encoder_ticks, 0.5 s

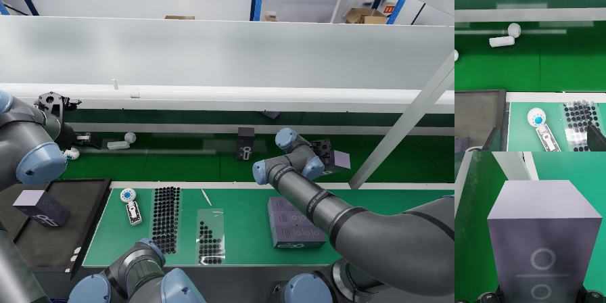R joints -73 -89 -122 -63 42 124, 494 -502 199, 17 -72 -67, -92 11 -36, 64. L joints -44 -53 -109 -85 71 41, 372 372 426, 49 3 -87, 3 -100 -2, 87. Camera -96 -56 932, 67 -3 -75, -1 -100 2
1220,1039,657,1332,2527,3461,64,1548,1445,805,1076,2857,2509,87

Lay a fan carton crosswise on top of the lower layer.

1102,1373,478,1392,2876,3882,23,1548,1445,805,1076,2857,2509,87
